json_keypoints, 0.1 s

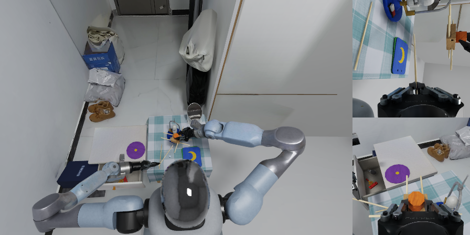R 459 9 253, 25 66 -71, 93 -37 -1, 32. L 317 132 161, 20 -92 -35, 11 -33 94, 3. Camera -81 20 1327, 54 -1 -84, -5 -100 -2
{"right": {"points": [429.0, -69.6, 338.3, 435.3, 19.0, 253.5, 483.4, -0.4, 252.7]}, "left": {"points": [293.9, 241.7, 202.8, 318.8, 127.8, 171.8, 316.2, 135.6, 149.9]}}

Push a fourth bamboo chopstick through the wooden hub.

{"right": {"points": [428.9, -69.6, 338.1, 450.1, 13.0, 253.1, 468.6, 5.5, 252.8]}, "left": {"points": [261.9, 241.3, 203.7, 294.5, 126.7, 186.4, 292.1, 130.7, 167.0]}}
